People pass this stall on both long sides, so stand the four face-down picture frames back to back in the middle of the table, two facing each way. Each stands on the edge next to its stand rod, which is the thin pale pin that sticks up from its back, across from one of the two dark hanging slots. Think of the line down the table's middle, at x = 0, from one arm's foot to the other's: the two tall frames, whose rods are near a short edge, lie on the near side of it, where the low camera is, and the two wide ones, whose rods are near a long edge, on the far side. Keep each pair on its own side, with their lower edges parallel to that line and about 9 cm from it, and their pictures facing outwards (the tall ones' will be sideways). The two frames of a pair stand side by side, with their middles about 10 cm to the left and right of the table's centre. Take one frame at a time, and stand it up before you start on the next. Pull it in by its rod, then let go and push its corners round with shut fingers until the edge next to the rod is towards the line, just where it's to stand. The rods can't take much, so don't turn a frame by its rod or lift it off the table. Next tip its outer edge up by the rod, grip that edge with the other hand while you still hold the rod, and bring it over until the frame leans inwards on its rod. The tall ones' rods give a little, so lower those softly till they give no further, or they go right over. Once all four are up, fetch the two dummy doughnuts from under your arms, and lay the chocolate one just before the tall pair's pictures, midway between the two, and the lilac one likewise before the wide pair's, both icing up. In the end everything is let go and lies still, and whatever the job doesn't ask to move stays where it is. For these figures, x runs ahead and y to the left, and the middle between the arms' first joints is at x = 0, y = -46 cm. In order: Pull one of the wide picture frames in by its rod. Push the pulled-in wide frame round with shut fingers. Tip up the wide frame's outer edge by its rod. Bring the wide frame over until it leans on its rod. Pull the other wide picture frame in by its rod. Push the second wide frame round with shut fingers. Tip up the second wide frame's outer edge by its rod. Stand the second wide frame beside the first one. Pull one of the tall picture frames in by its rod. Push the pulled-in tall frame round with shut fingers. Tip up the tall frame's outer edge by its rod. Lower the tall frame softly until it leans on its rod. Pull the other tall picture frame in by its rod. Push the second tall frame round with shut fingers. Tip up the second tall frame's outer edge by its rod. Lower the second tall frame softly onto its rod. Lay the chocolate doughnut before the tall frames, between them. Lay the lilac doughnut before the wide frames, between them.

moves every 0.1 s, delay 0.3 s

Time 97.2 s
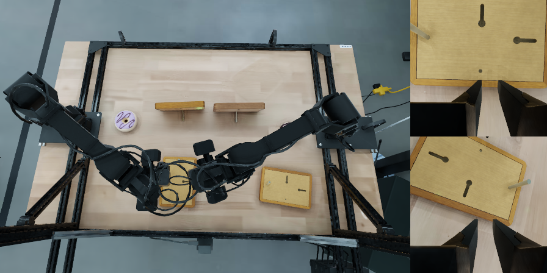C573 R495704282452587511471473592017 L463712281532595500498501400017

R497492491508502506508 L505500513500500501506
R498492489508501506505 L505500513500500502505
R498492489509501506507 L504501513500500502506
R497491490509502506505 L505500513
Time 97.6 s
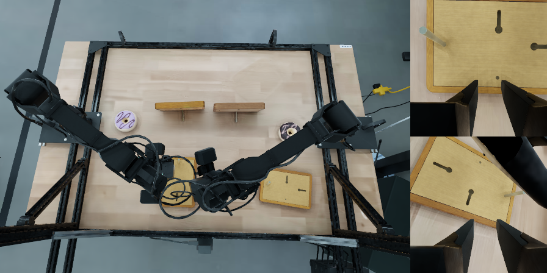C573 R494702278445580522476459588024 L466712286530595500497501400025

R498492489508502506508 L505500513500500501506
R499493490508502506506 L505500512500500502505
R499496494505501504500 L503501508
R498496495505501503505 L503500507
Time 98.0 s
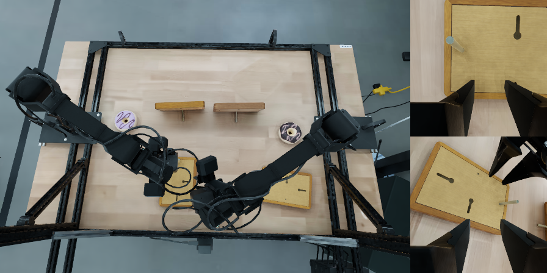C573 R493699274439572533481446582032 L468712292528596500497501400032

R498496494505502503504 L503501507
R499495494506502504500 L503501509
R499494494505501504505 L503500507500500501506
R499496494505501503505 L504500506500501501506
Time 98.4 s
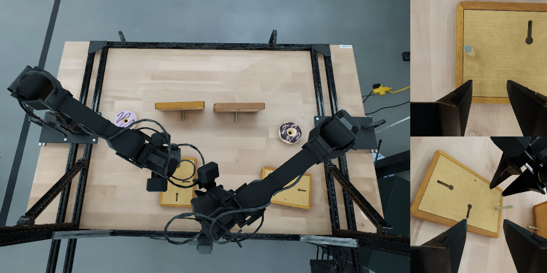C573 R492698271436566539485439578038 L469712295527596500498501400035

R499495494504501503500 L505500505
R499496495504501503500 L504501505
R499497496504500503505 L505501503
R499497496503500502505 L504502501
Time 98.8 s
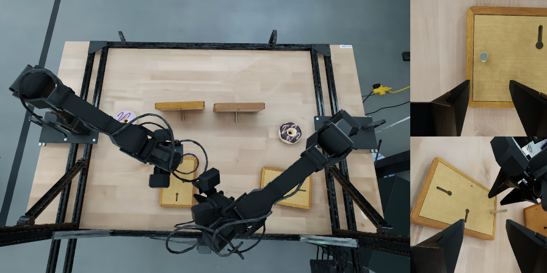C573 R492696269434560545489433573043 L471712298526596500497501400040

R500499497503501501500 L505501500
R500497496503501502500 L505500501
R499498497503501502500 L505501501
R499497497503500502500 L504500500
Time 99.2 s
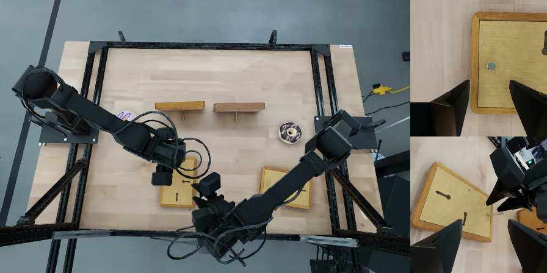C573 R492695267432556547491429570047 L472713298526596500497500400040

R499497497503500502505 L504501500
R499498497503501502505 L505501500
R499498497503501502500 L505501500
R500497497503501502500 L504500500
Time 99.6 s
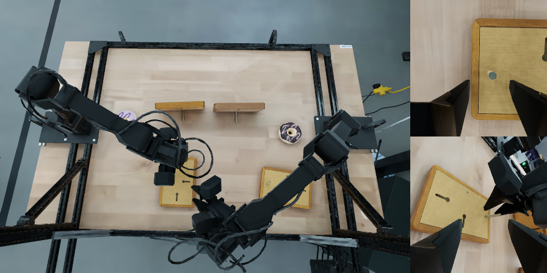C573 R491694266431552550494426567048 L474713298526596500497500400040

R500498496503500502500 L504500499
R499497497502500502500 L505500499
R499498498 L503501500
hold
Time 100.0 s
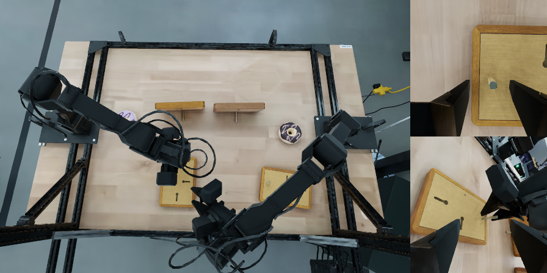C573 R491693265430548553496423564051 L476713299526596500497500400040

hold
hold
hold
hold
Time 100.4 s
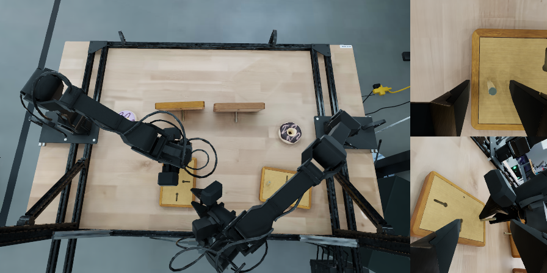C573 R491693264429547553497423564051 L477713299526596500497500400040

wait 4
L501501500500500501487
L502501499500501501487
L502499499500501500464
L500500500500500500471
L500499500500500500484
L500500500500500500495
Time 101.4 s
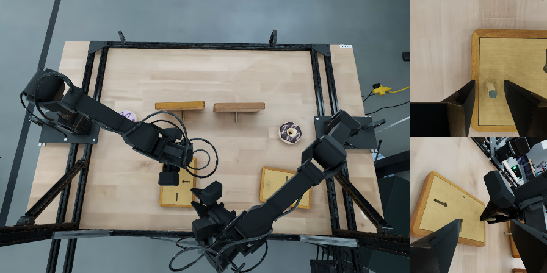C573 R491693264429547553497423564051 L477714298525597499496500400016

L501499500500500499495
L500500500500500500495
L501499501494500500495
L500499501488500500495
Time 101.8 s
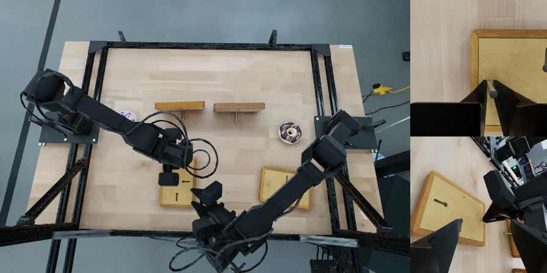C573 R491693264429547553497423563051 L477714298525597499496500400006

L500499502483501500495
L500498504482501500495
L499499505482501500495
L499499505482501500495
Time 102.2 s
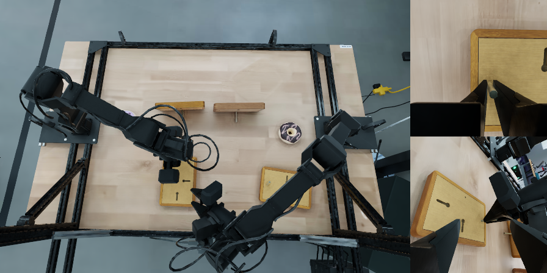C573 R491693264429547553497423563051 L477714299525596487496487401005

L499499505482501500495
L500499505482501501495
L500499503489501500495
L499500503491501500495
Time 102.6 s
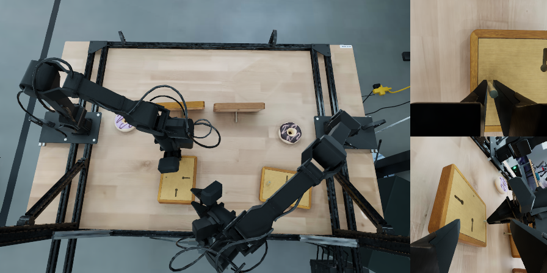C573 R491693264429547553497423563051 L477713301525589462496462407005

L499500502489501500495
L500500504487500500495
L500501504488500500495
L500500504488501500495
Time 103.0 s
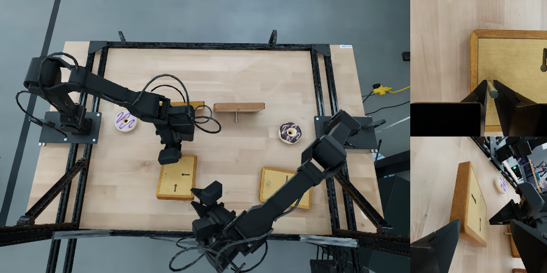C573 R491693264429547553497423563051 L477713302524582448496448415005

L500500503491501500495
L500500501496500500495
hold
hold
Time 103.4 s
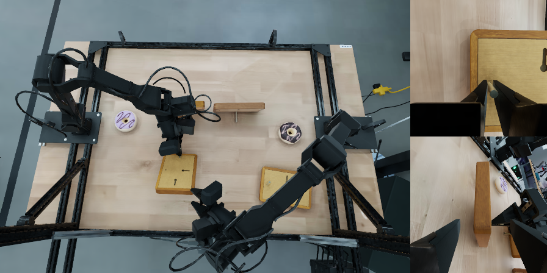C573 R491693264429547553497423563051 L478714303524573436496435424005

hold
hold
R496502502502501500500
R491503506502502500500
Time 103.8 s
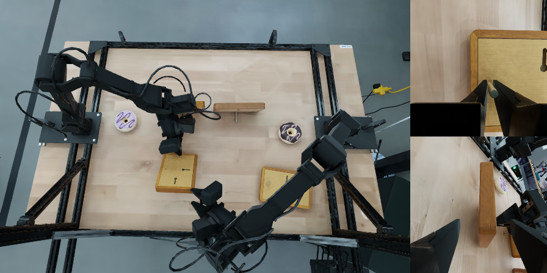C573 R491693264429547553497423563051 L478714303525572436496434425005

R489504507
R489504507
R490504506500500500495
R491506506500500500495
R491507507500500500492
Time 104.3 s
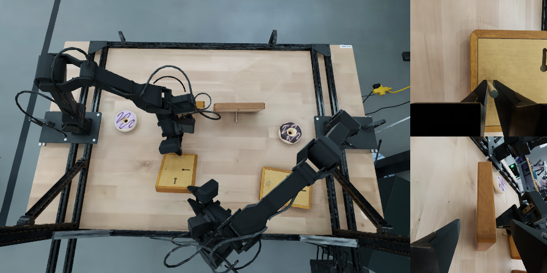C573 R487694267430545555498422562051 L478714303525572436496434425005

R490507507500500500495
R494503504
R498500501
R500500499500500500460
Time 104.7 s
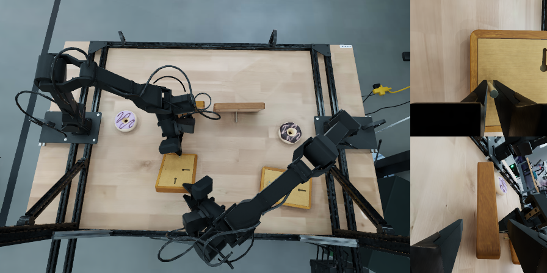C573 R483697270430545555498422562043 L478714303525572436496434425005

R500499499500500500460
R500499500500500500469
R500501500500500500479
R500501500500500500479
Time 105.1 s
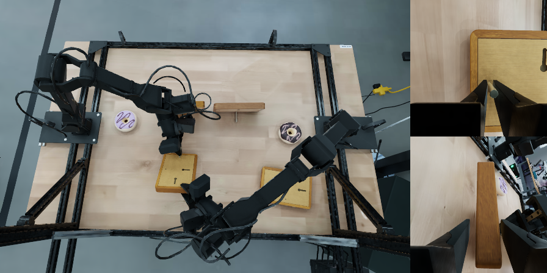C573 R482697270430545556498421562021 L478714303525572436496434425006

R500500500500500500479
L500500500500500500525
L499501500500500501525
L494497500500500500519
L490494500
L487494500
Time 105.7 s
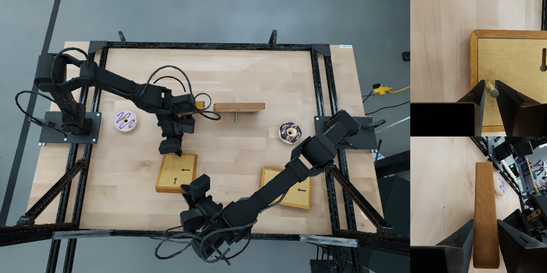C573 R482697270430545556498421562021 L477714303524573436496434425026

L488493500
L488493500
L488493500
R500496504496500500490 L487493500
